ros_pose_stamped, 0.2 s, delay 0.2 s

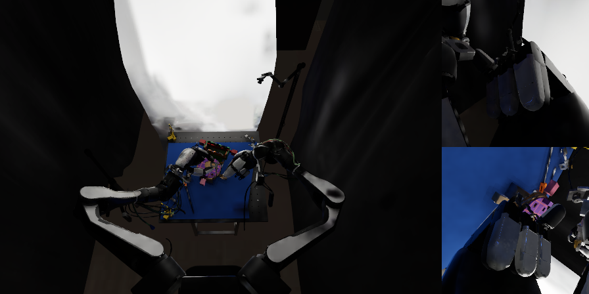R 369 -50 168, -19 98 5, -42 -12 90, 20, tips 47 97 65, 49 51 71, 27 75 4, 40 74 -11, 54 71 -26. L 405 13 195, -13 -99 7, 91 -9 39, 21, tips 30 -98 70, 28 -53 73, 13 -73 13, 26 -76 -3, 41 -77 -15. Camera -139 -24 1206, 53 0 -85, 0 -100 0
right_pose: {position: {x: 0.3694, y: -0.0497, z: 0.1678}, orientation: {x: -0.216, y: 0.656, z: 0.718, w: 0.092}}
right_gripper: {position: 0.0200}
right_thumb: {thumb_x: 0.0469, thumb_y: 0.0975, thumb_z: 0.0654}
right_index: {index_x: 0.0490, index_y: 0.0506, index_z: 0.0705}
right_middle: {middle_x: 0.0272, middle_y: 0.0748, middle_z: 0.0035}
right_ring: {ring_x: 0.0402, ring_y: 0.0744, ring_z: -0.0109}
right_little: {little_x: 0.0539, little_y: 0.0710, little_z: -0.0258}
left_pose: {position: {x: 0.4051, y: 0.0125, z: 0.1949}, orientation: {x: 0.592, y: 0.337, z: -0.441, w: 0.585}}
left_gripper: {position: 0.0209}
left_thumb: {thumb_x: 0.0305, thumb_y: -0.0981, thumb_z: 0.0704}
left_index: {index_x: 0.0280, index_y: -0.0532, index_z: 0.0729}
left_middle: {middle_x: 0.0132, middle_y: -0.0729, middle_z: 0.0135}
left_ring: {ring_x: 0.0263, ring_y: -0.0762, ring_z: -0.0025}
left_little: {little_x: 0.0414, little_y: -0.0769, little_z: -0.0145}

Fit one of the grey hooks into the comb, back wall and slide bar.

right_pose: {position: {x: 0.3728, y: -0.0609, z: 0.1667}, orientation: {x: -0.258, y: 0.640, z: 0.715, w: 0.114}}
right_gripper: {position: 0.0262}
right_thumb: {thumb_x: 0.0469, thumb_y: 0.0970, thumb_z: 0.0653}
right_index: {index_x: 0.0490, index_y: 0.0508, index_z: 0.0705}
left_pose: {position: {x: 0.4285, y: 0.0202, z: 0.2057}, orientation: {x: 0.605, y: 0.339, z: -0.446, w: 0.565}}
left_gripper: {position: 0.0000}
left_thumb: {thumb_x: 0.0304, thumb_y: -0.0983, thumb_z: 0.0705}
left_index: {index_x: 0.0281, index_y: -0.0531, index_z: 0.0729}
left_middle: {middle_x: 0.0132, middle_y: -0.0729, middle_z: 0.0134}
